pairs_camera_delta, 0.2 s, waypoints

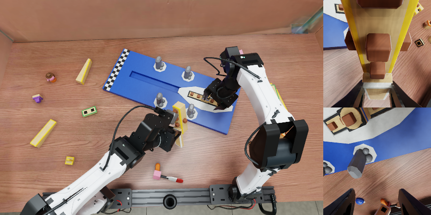R 191 -18 813, -25 45 86, 71 69 -15, 52. L 50 88 766, 67 -12 74, 72 37 -59, 31. Camera 909, 0 -36 -93

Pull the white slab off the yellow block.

R: position x=-38 y=+17 z=-24 rotation rx=-7.9 ry=-4.4 rz=+11.9 grip=-1 | L: position x=-15 y=-6 z=-11 rotation rx=+13.2 ry=+5.5 rz=+7.0 grip=-13
